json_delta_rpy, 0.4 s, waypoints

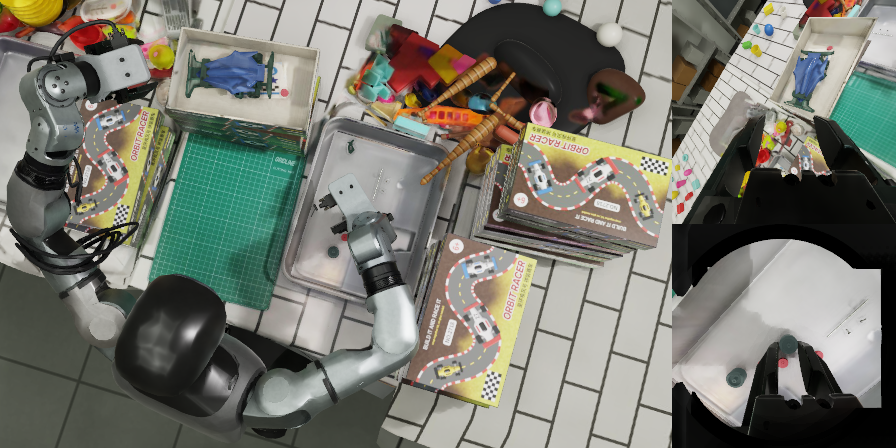R 327 -118 16, 20 28 -94, 79 -61 -2, 20. L 368 247 276, 63 -29 -72, -70 -61 -37, 54. Camera 143 -160 1256, 13 5 -99, 41 -91 0

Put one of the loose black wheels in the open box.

{"right": {"position": {"x": -0.5, "y": -0.8, "z": 9.0}, "rotation": {"roll": 0.1, "pitch": 0.1, "yaw": 0.0}, "grip": 0.14}, "left": {"position": {"x": -0.1, "y": -0.1, "z": -0.1}, "grip": 0.67}}
